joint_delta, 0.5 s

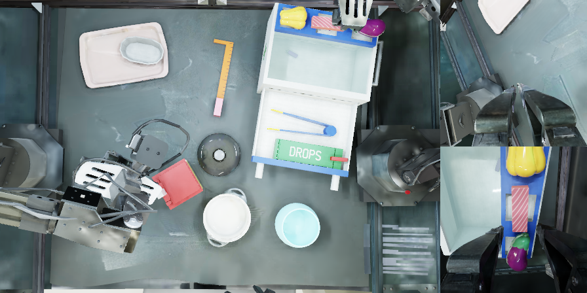R joints -58 5 1 1 84 -51, 317 -261 203, -1 0 -100, 100 -9 -1, 37. L joints -16 4 12 27 104 -76, 19 196 205, 56 33 -76, -33 -75 -57, 0. Camera 1 -1 861, 6 -3 -100, 0 -100 3

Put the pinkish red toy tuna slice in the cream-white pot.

R500506544495453505501 L500500500502500499500
